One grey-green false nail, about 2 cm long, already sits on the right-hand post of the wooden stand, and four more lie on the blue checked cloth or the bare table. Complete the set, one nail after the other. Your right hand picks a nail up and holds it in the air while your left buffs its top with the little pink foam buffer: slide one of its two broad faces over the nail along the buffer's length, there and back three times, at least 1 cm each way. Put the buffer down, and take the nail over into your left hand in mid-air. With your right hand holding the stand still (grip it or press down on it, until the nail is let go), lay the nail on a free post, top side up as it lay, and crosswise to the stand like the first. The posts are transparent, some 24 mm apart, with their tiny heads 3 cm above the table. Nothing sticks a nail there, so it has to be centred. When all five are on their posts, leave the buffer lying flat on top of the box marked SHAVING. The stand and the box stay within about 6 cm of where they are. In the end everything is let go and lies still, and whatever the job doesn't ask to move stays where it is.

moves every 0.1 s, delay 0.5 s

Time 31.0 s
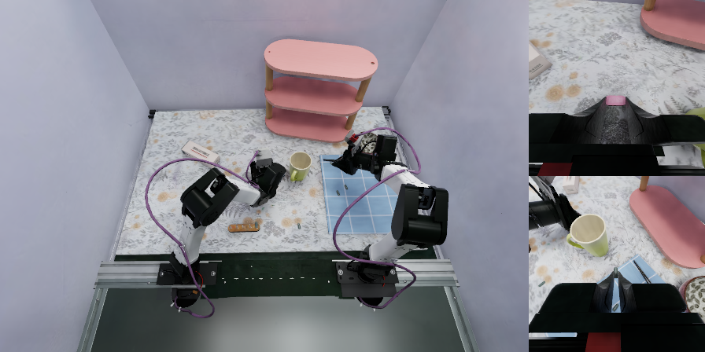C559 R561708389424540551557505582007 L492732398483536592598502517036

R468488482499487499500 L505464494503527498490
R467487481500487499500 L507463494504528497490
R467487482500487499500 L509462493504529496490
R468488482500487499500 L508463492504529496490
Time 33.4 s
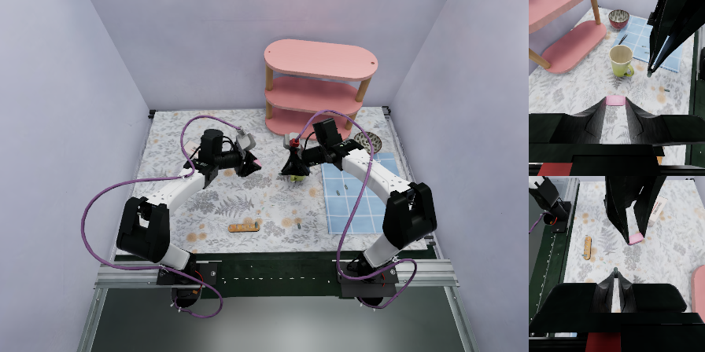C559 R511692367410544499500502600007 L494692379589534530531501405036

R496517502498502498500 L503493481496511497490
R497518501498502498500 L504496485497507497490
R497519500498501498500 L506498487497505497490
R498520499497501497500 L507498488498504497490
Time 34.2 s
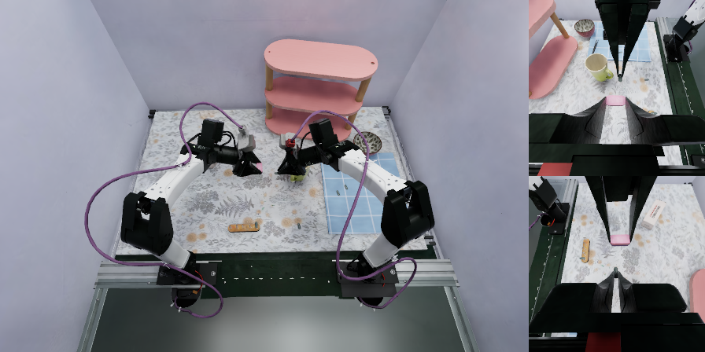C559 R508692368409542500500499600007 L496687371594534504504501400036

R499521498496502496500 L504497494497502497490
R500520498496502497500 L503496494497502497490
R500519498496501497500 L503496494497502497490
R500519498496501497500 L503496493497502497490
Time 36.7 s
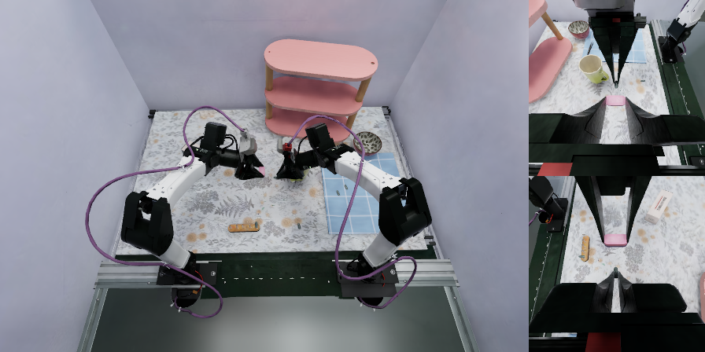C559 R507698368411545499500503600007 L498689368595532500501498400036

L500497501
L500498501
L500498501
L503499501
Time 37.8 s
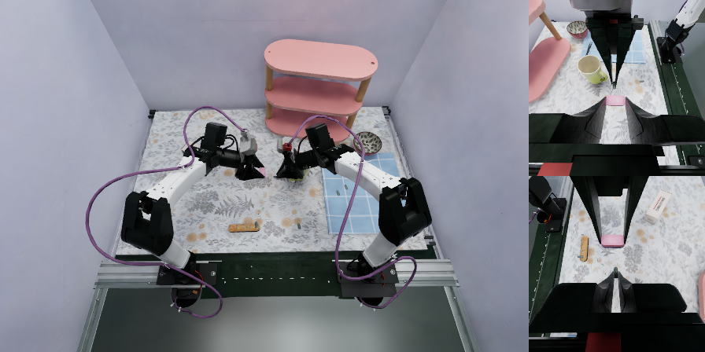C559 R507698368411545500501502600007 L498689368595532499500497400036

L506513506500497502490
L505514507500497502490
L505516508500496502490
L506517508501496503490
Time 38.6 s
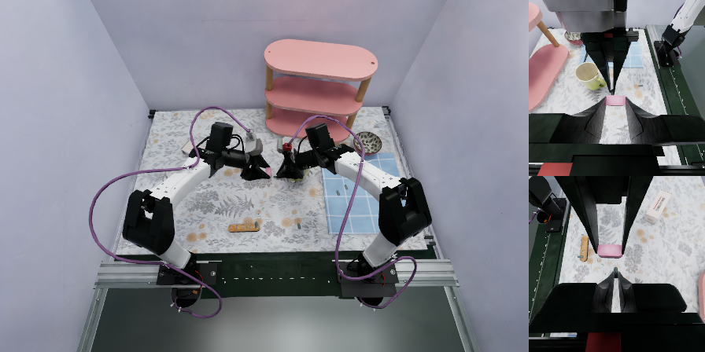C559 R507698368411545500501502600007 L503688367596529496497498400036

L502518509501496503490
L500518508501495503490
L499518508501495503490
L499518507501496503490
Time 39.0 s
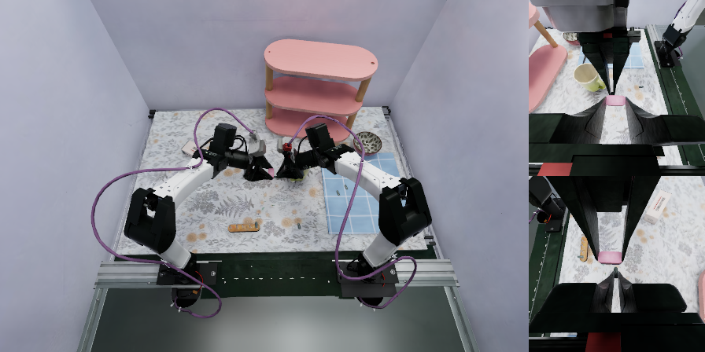C559 R507698368411545500501502600007 L506690367596529496496498400036

L499517507501496502490
L499516507501496502490
L499516507501496502490
L499513507501496502490
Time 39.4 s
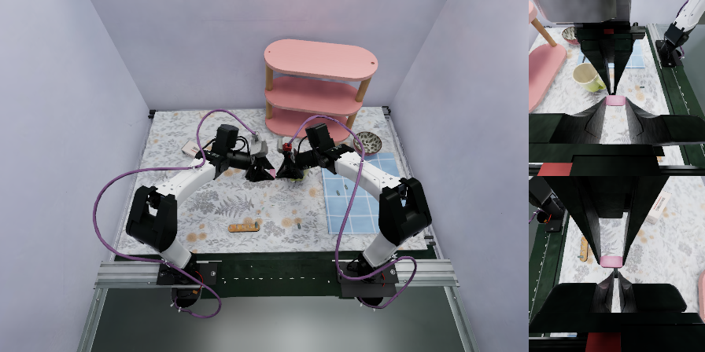C559 R507698368411545500501502600007 L507692367595530496497498400036

L499512508501496503490
L499512507501496503490
L499512507501497503490
L499512507501497503490
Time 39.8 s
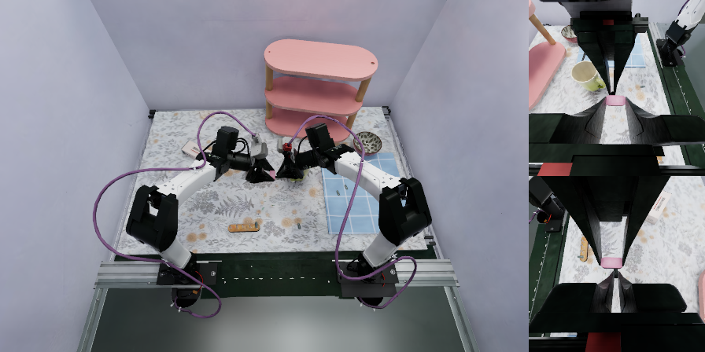C559 R507698368411545500501502600007 L507693367595530496497497400036

L499511507501497503490
L499510506501497503490
L499509506502497502490
L498509506502497502490
L498509506502497503490
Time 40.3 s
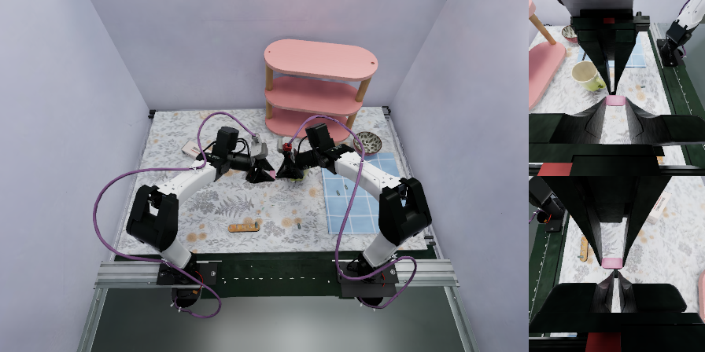C559 R507698368411545500501502600007 L507694367596529497497498400036

L499509506502497503490
L499509506502497502490
L498509506502496502490
L498509506502496502490
L498510506502497503490
L498509506501497503490
L498509506501497503490
L498509506501497503490
L498509506501496503490
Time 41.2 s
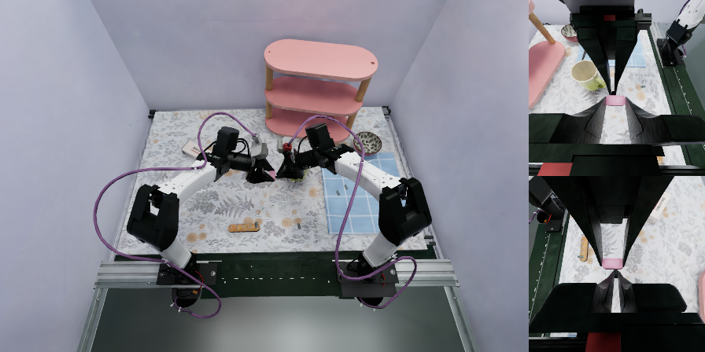C559 R507698368411545500501502600007 L507694367595530497497497400036

L498509506501496503490
L498509506501497503490
L499509506502497502490
L499508506502497502490
L498508506502497503490
L499507504501497503490
L500506501500498503490
L500506500500498503490
L500506501500498503490
L499505503501498503490
L499505505501497503490
L499504505502497503490
L499503506502497502490
L499503506503497502490
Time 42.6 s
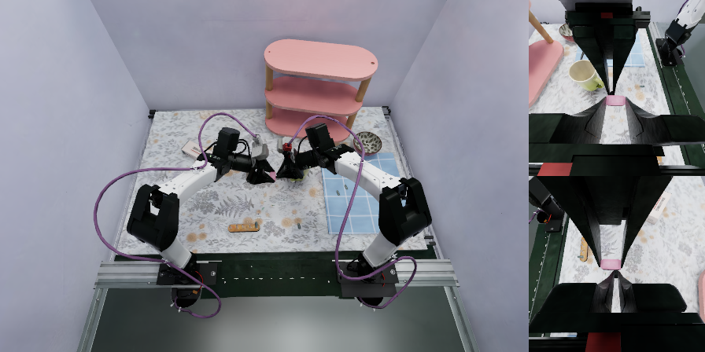C559 R507698368411545500501502600007 L507695366595530496497496400036

L499503507503497502490
L499503507503497502490
L499503506503497502490
L499503507503497502490
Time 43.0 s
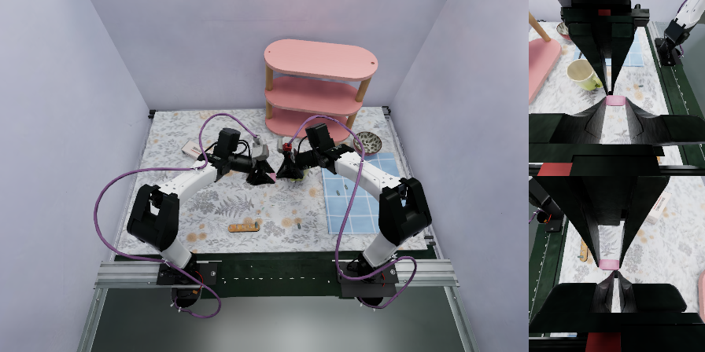C559 R507698368411545500501502600007 L507695366595531495496495400036

L499503507503497502490
L499503507503497502490
L499503507503497502490
L499503507503497502490
L499503506502497502490
L499502505502498502490
L500501503
L500500502
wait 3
L500501501
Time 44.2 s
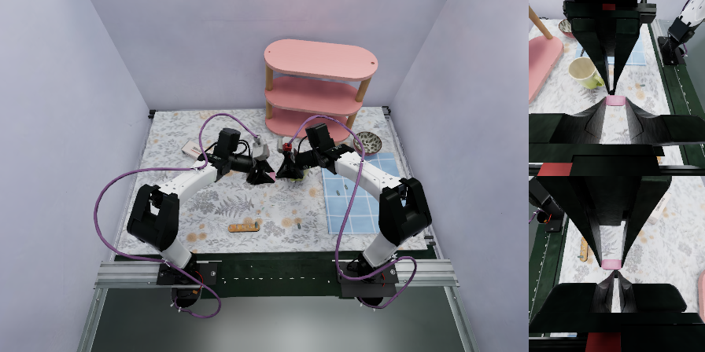C559 R507698368411545500501502600007 L507696367595532497499496400036

hold
hold
hold
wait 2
L501501501501499501490
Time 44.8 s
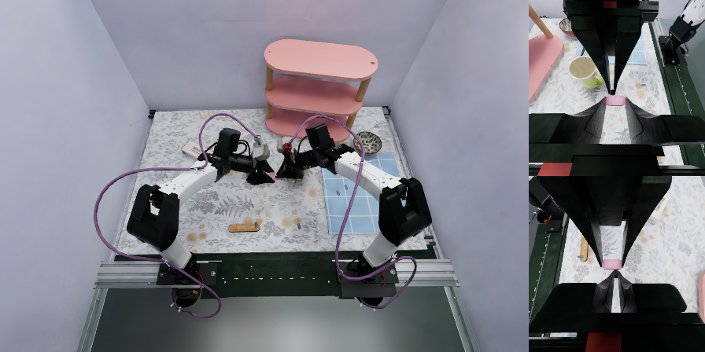C559 R507698368411545500501502600007 L507696367594533498499496400036

L501502501
L500502501
hold
hold
hold
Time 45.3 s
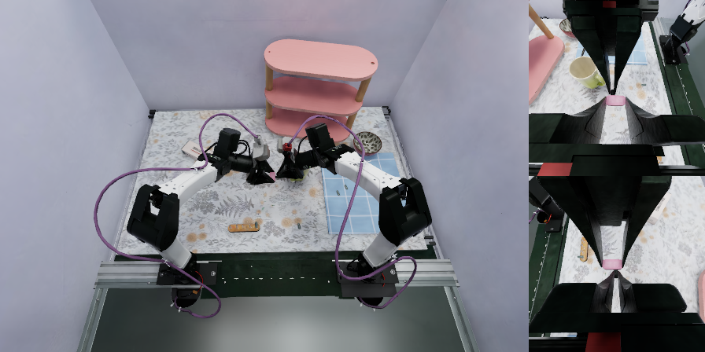C559 R507698368411545500501502600007 L507696367594533498499497400036

L499501500
L500502500500499501490
L500502500
hold
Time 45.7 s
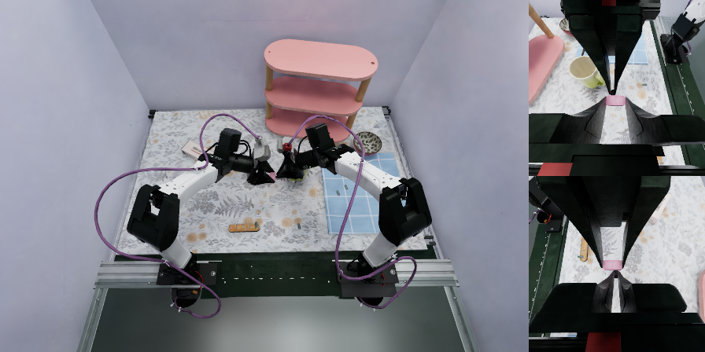C559 R507698368411545500501502600007 L507697367594534499500497400036

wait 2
L500502499
L500502499499500501490
L500502499
L500502499
hold
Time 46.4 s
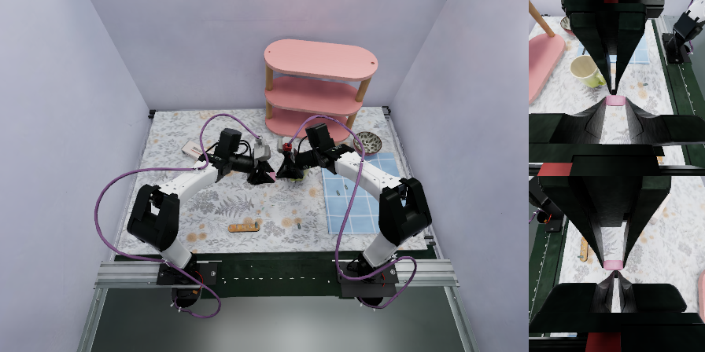C559 R507698368411545500501502600007 L507697368594535500500498400036

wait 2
L499502499
L500503499500499501490
L500503499
L500503499
L499502500
L499502500
L499502500
L499502500
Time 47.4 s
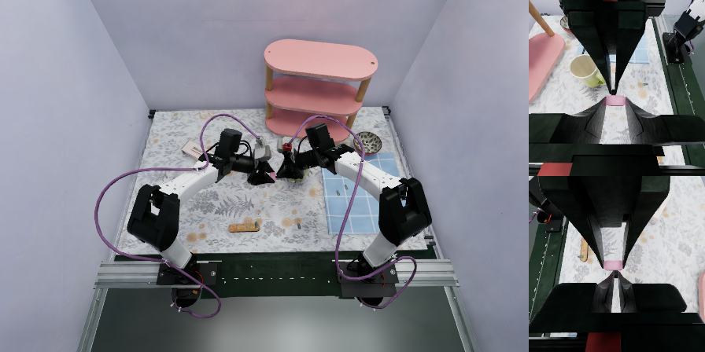C559 R507698368411545500501502600007 L507697367594535500501498400036

L498502500
L499502500
L499502500
L499502500
L499502500
L499502500
L499502500
L499502500
L499502500
L498502500
L498501499
L498501499
L499501499
L499501499
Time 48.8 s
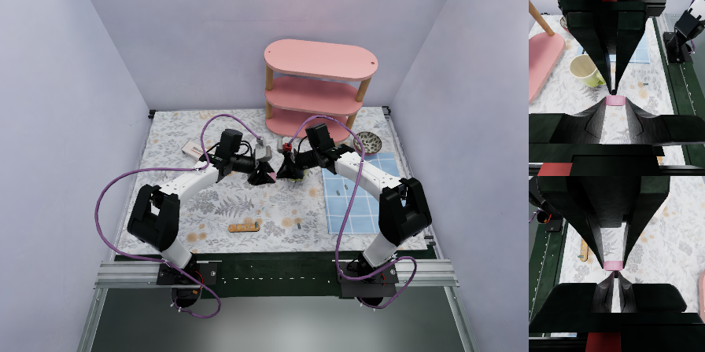C559 R507698368411545500501502600007 L507697367594535500501498400036

L498501499
L498501499
L498501499
L498501499
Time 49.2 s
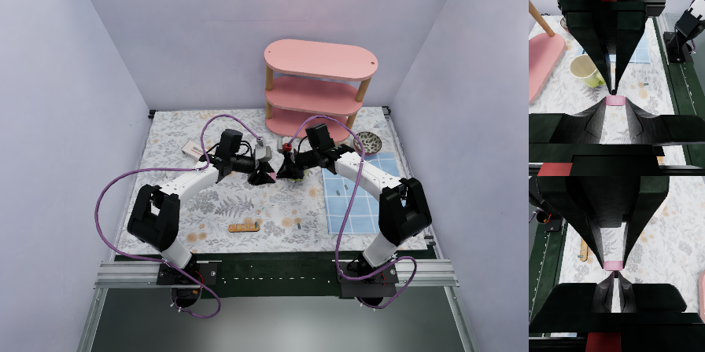C559 R507698368411545500501502600007 L507698367594535500501499400036

L498501499
L499500499
L499499499499501500490
hold
hold
L500499498
L500499498
L500499498
L500499498
L500499498
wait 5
L500498499499501498490
L500498499
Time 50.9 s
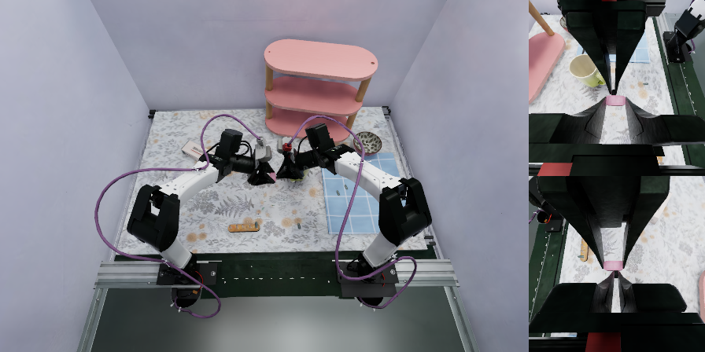C559 R507698368411545500501502600007 L507697367593536500501498400036

hold
hold
hold
hold
hold
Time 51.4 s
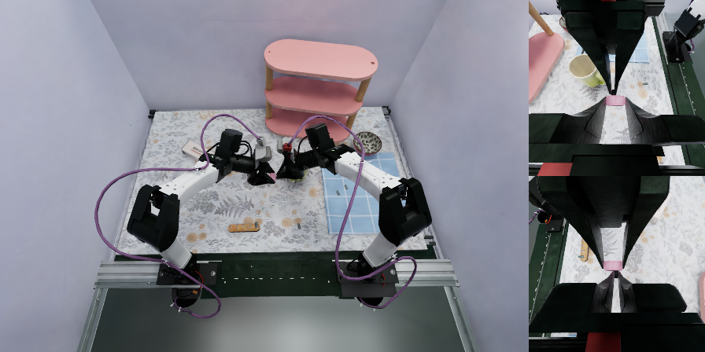C559 R507698368411545500501502600007 L507697367593536499500498400036

hold
hold
hold
hold
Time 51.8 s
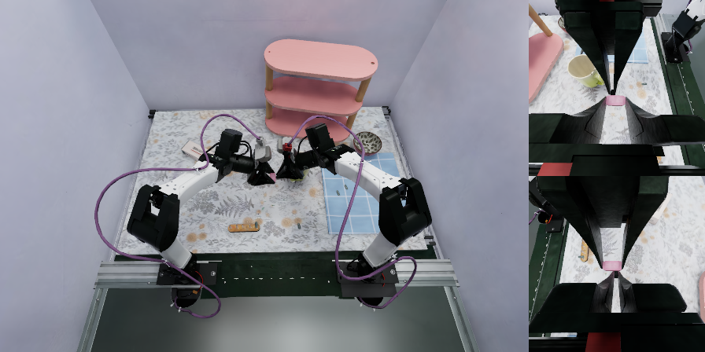C559 R507698368410544500501502600007 L507697367594535498499497400036

L501500502
hold
R501502500
R501502500
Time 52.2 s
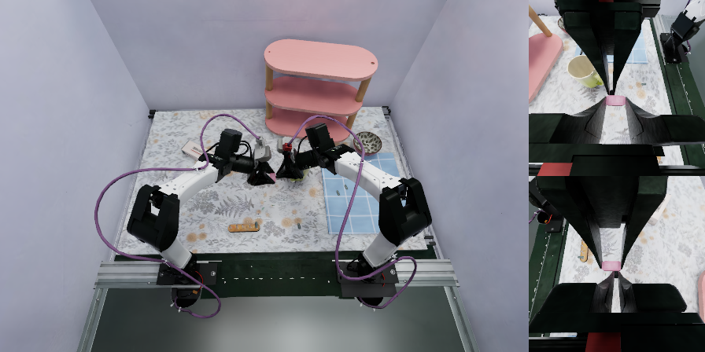C559 R507698368410544500501502600007 L507697366594535498499497400036

R501502500
R501502500
hold
hold
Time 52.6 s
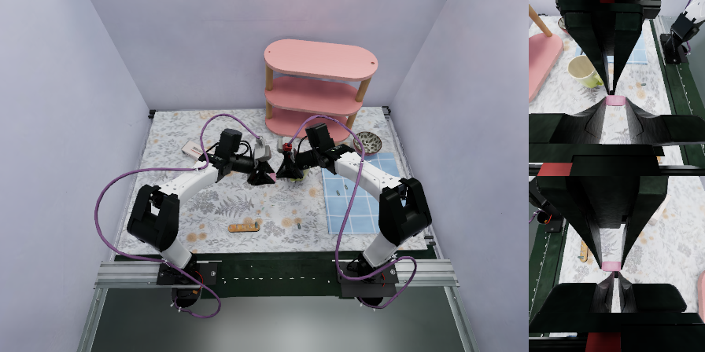C559 R507698368410544500501501600007 L507697367594534498499496400036

hold
hold
hold
hold
hold
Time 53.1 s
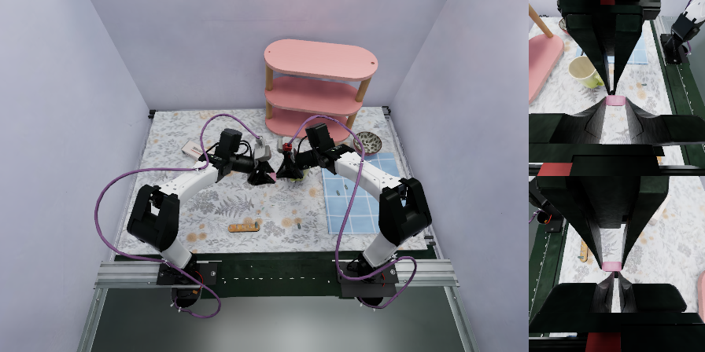C559 R507698368410544500501501600007 L507697367594534499499497400036

hold
hold
R501501500 L499501500
R500500500 L498502500
L498502500
L498501500
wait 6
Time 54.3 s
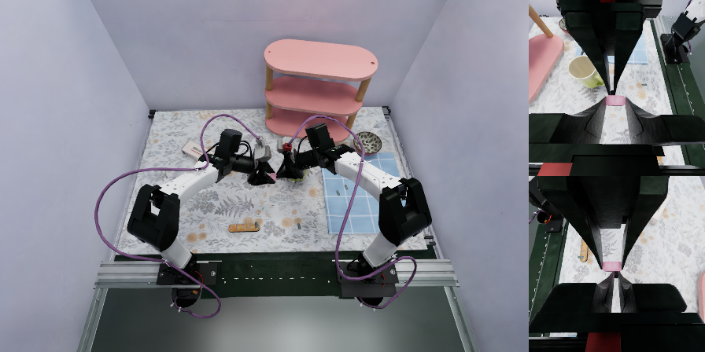C559 R507698368410544500501502600007 L507697367594534499499497400036

hold
R499498501
R499498501
hold
hold
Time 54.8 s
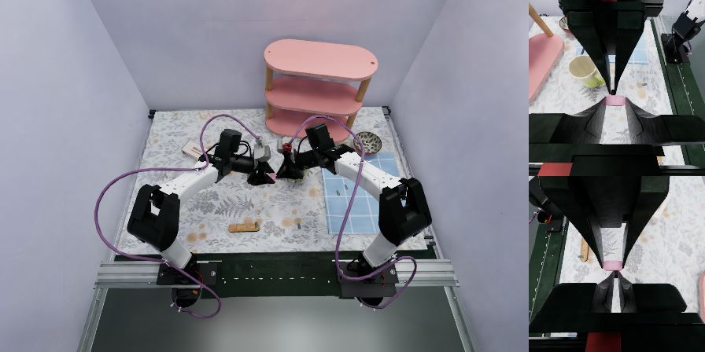C559 R507698368411545500501502600007 L507697367594534499500497400036

hold
hold
L500500496499502500490
L500500493499504500490
L500500490499506499490
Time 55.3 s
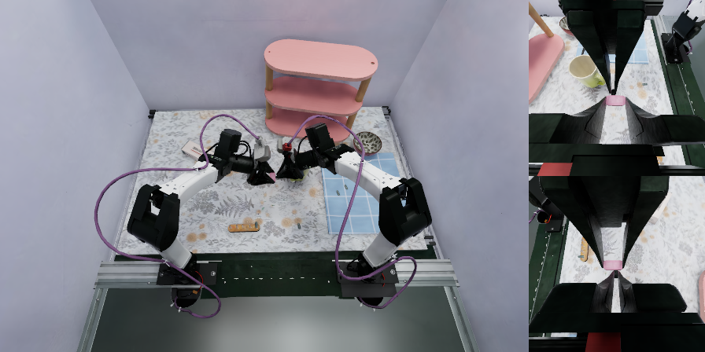C559 R507698368411545500501502600007 L507697367594534499500498400036

L500500488499507499490
R499499501 L500500492499504500490
R499499501 L500500496498501500490
R499499501 L501500508498494502490
R499499501 L501500518498488504490
L501500525498482505490
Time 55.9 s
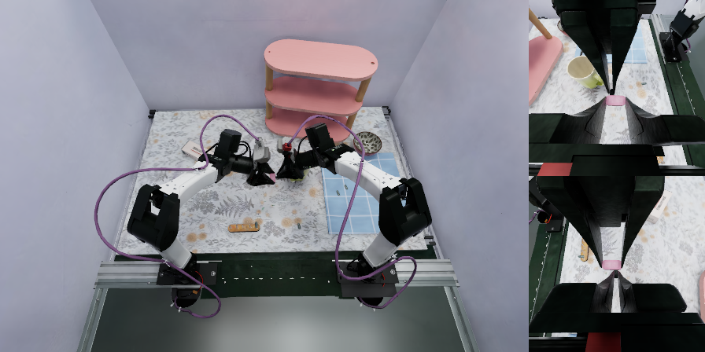C559 R507698368411545500501503600007 L507697366594534496497499400036

L501500532499478506490
R499498500 L501499528500481505490
R498498499 L501499522501486504490
R499499499 L501498511502494501490
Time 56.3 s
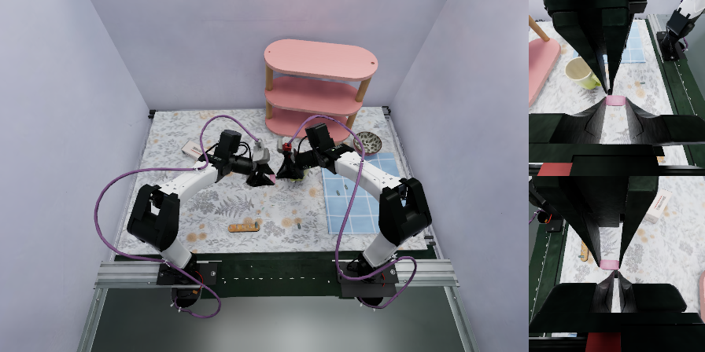C559 R507698368411545500501503600007 L507697365594533495495499400036

R500501497 L503495502503500499490
R500502496 L504495491503508497490
R500503496 L505495480502515495490
R500503496 L505495476502517495490
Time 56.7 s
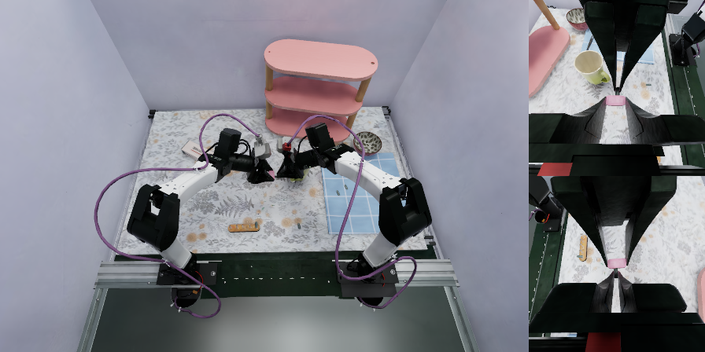C559 R507698369411545501502501600007 L506698370593537506509496400036

R500503496 L504495476501516495490
R501503495 L503495484501511496490
R501503495 L503495490501507497490
R501504496 L504495500500500499490
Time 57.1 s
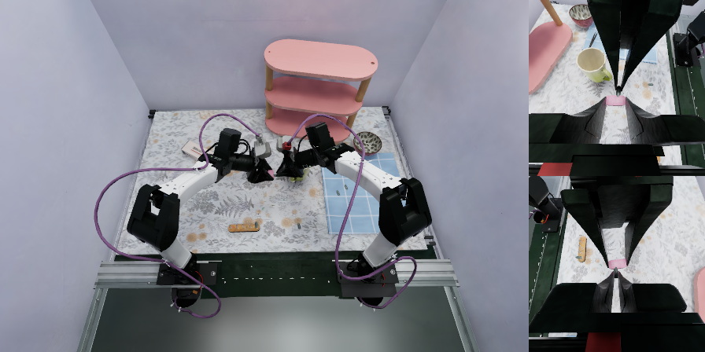C559 R507697369411545502502500600007 L506699370592538506509496400036

R501504497 L504495508499495500490
R501504497 L504496518499488502490
R501504497 L504496527500482503490
R501504497 L504496528501482503490
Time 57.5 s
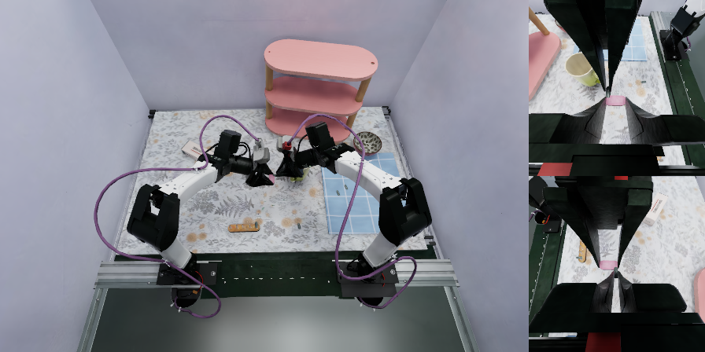C559 R507697369410544501501500600007 L506698366594535497497498400036

R501504497 L504495524502485502490
R501504497 L504495515502491501490
R501504497 L505495508502496500490
R501504497 L505494496502504498490
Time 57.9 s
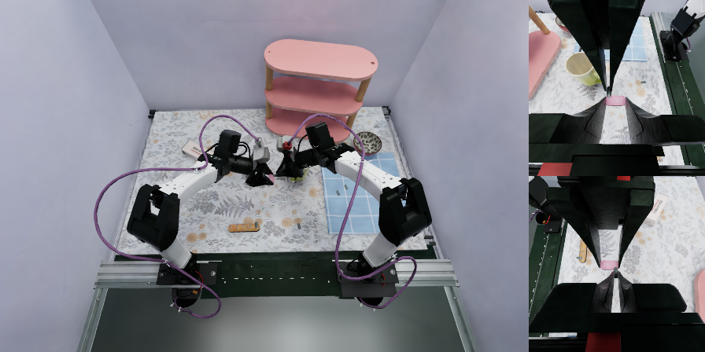C559 R507697369410544501501500600007 L506698367593536499500496400036

R501504497 L505494486502511496490
R501504497 L505494478502516495490
R501504497 L506495472502519494490
R501504497 L505495478502515495490
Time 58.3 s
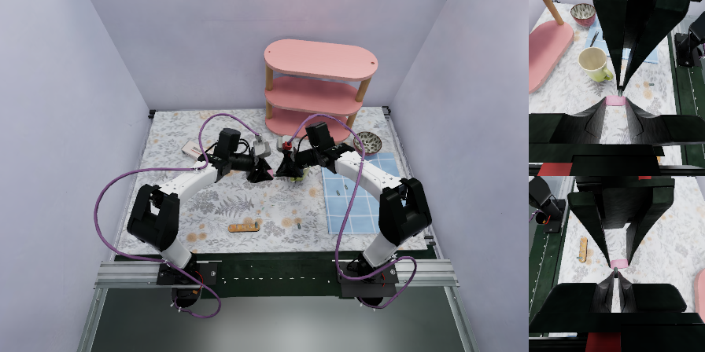C559 R507697369410544501501500600007 L505699372592539509512496401036

R501504497 L504495485502510496490
R501504497 L504495496501503498490
R501504498 L504496503500499499490
R501504499 L504495514500492501490
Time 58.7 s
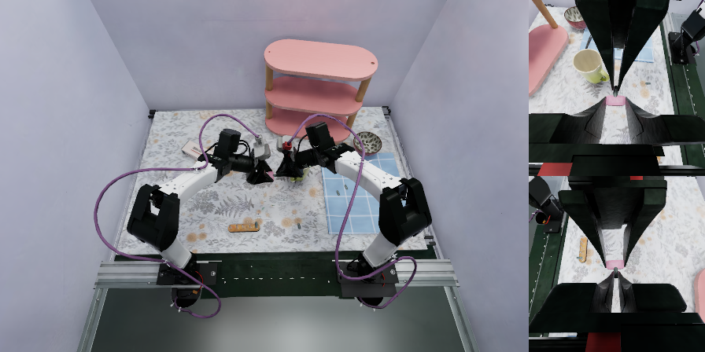C559 R507697369410544501501500600007 L506699368593537502504496400036

R501503499 L504495524500485502490
R501503499 L504496528501483503490
R501503499 L504495529502482503490
R501503499 L504495522502487502490
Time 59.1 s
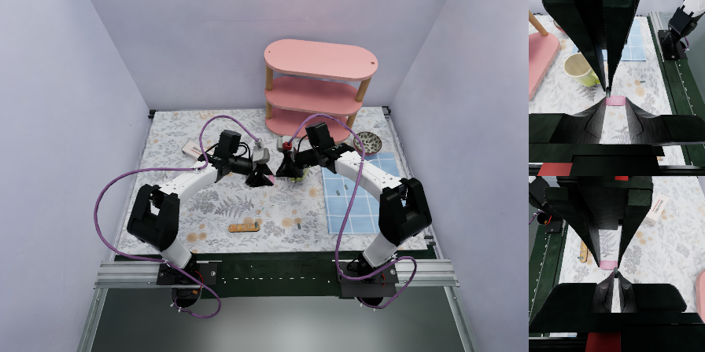C559 R507697368410544500501501600007 L506698365594535496496497400036

R501503499 L504495516502490501490
R501503500 L505494504503499499490
R501502500 L505494496503505498490
L506494492503507497490
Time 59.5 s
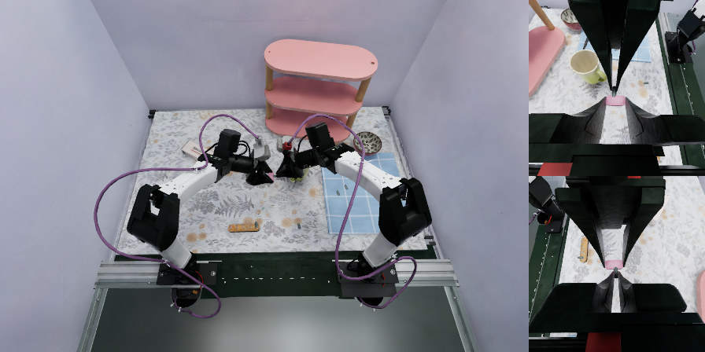C559 R507697368410544500501501600007 L506699369593537503505495400036

L506494488503509496490
L506494487502510496490
L505495486502510497490
L505495485501510497490
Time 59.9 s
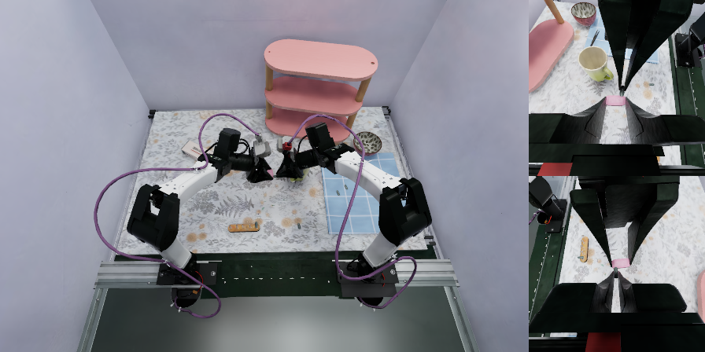C559 R507697368410544500501502600007 L505699372592539509512495401036

L504495486501510497490
L504495487501509497490
L504495491502507497490
L504494496502504498490
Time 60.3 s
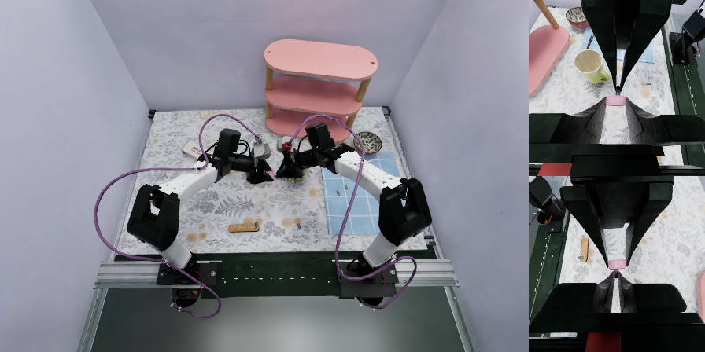C559 R507697368410544500501502600007 L506698369593537503505496400036

L504494499502502498490
L504495499
L504494499
L504494500
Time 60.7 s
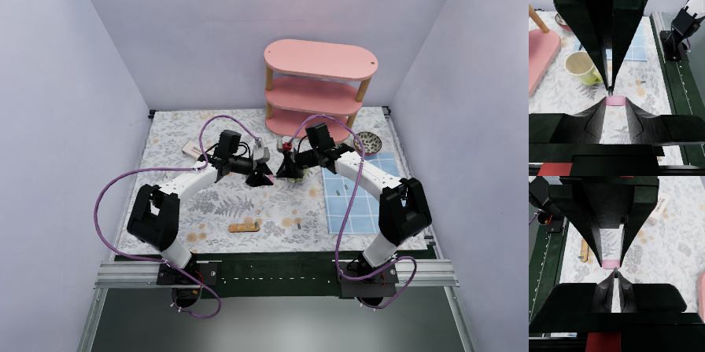C559 R507697368410544500501502600007 L506699365593535496498496400036

L504494500
L504495500
L504495500
L504494500
L504495499
L504495499
L504494499
L504494500
L504495500
L504495500
L504494500
L504495499
L504495499
L504494500
L504495499
L504495499
L504494499
L504495499
L504495500
L504494499
L504495499
L504495503501499499490
L504496506501497500490
L504496507501496500490
L504496507502497500490
L504496507502497500490
L504496507502497500490
L504496507502497500490
L504496506502497500490
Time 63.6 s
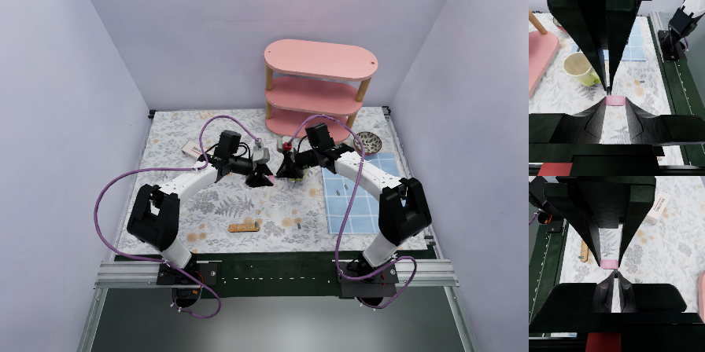C559 R507698368410544500501502600007 L506699365594535496497496400036

L504496506503498500490
L504496506503498500490
L504496506503498500490
L504496506503498500490
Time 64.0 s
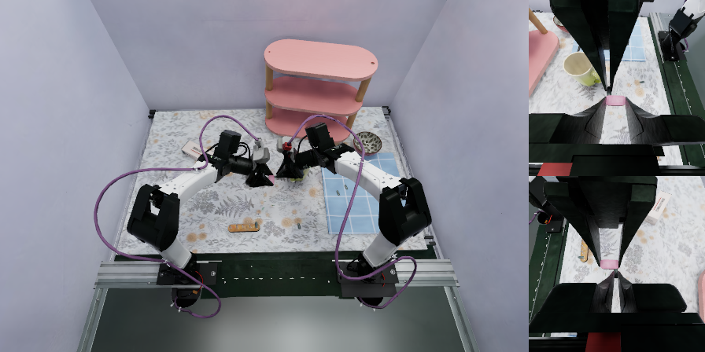C559 R507698368410545500501502600007 L506699365594535496498495400036

L504496506503498500490
L504496506503498500490
L504496506502498500490
L503497505
L503497503
L503497502
L502497502
L502497501
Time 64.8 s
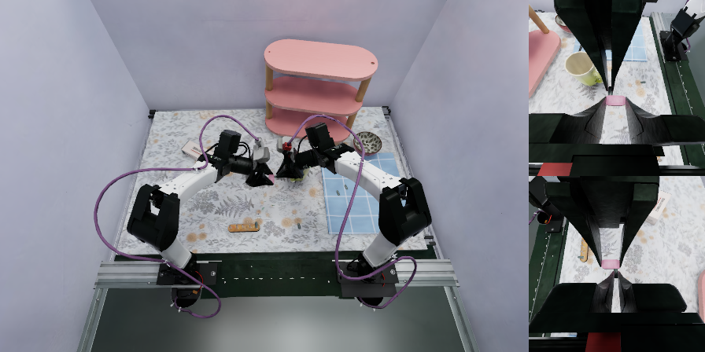C559 R507698368411545500501502600007 L506698367593536498499496400036

L502497501
L502497501
L503497501
L502497501
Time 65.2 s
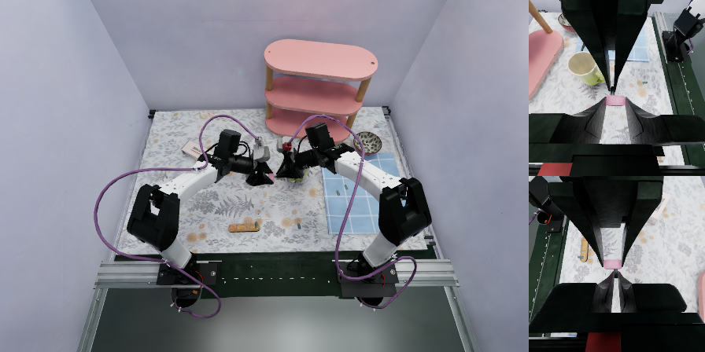C559 R507698368411545500501502600007 L506698367593536499501497400036

L502497501
L502497501
L503497501
L503497501
L502498501
L502499501501500501490
L502499501
L502498501
L502498501
L502498500
L502498500
L502498500
L502498500
L502498500
L502497500
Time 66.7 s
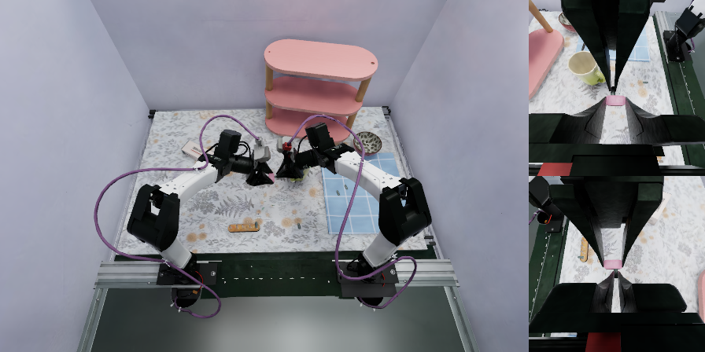C559 R507698368411545500501502600007 L506699367593536500501497400036

L502497500
L501498500
L501498501
L501497500
L501497500
L501498500
L501497500
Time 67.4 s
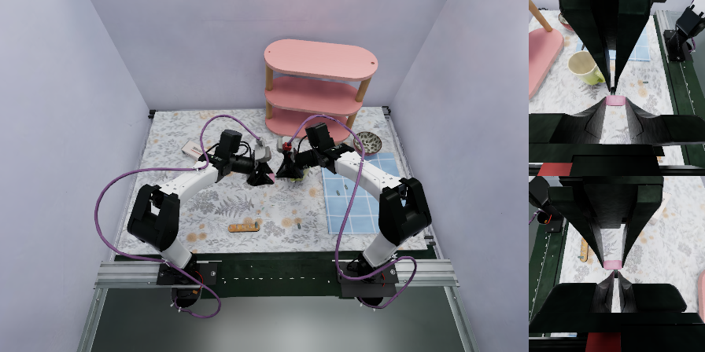C559 R507698368411545500501502600007 L506699367593537500501497400036

L501498500
L501497500
L501497501
L501497500
L501498500
L501497501
L501497500
L501497500
L501497500
L501498500
L501499501500500500490
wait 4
L501500500
L501501500501499501490
hold
hold
hold
L498500501
L498499501
hold
hold
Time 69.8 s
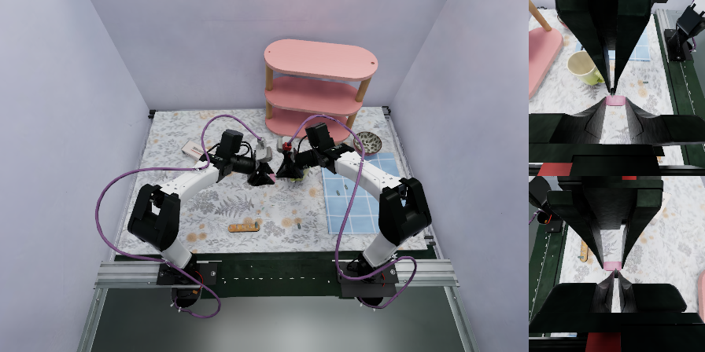C559 R507698368411545500501502600007 L507699367593538500501497400036

hold
hold
L499500500
hold
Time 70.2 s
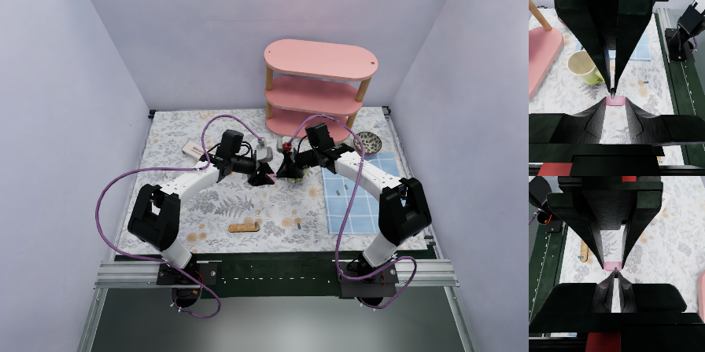C559 R507698368411545500501502600007 L507699367592538501502497400036

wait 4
L500502499500499501490
L500503499
L499503499
L499502498
L499502498
L499502497
L499502497
L499502497
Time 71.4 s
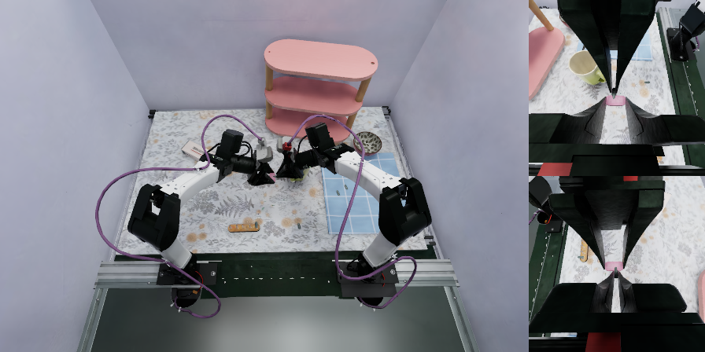C559 R507698368411545500501502600007 L507699368592539502503498400036

L499502497
L499502497
L499502497
L500500498
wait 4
